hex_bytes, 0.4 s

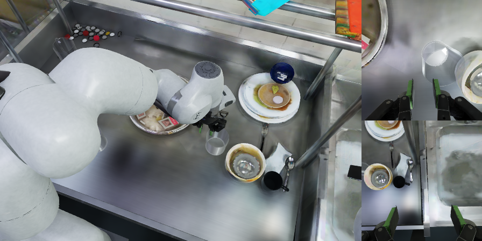R 441 572 211, 17 88 44, 94 -1 -33, 88. L 96 838 500, 7 100 6, 94 -5 -34, 34. Camera 974, 0 84 54, 100 0 0

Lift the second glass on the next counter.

8008008008008008000008027FF7FB8008008009BD
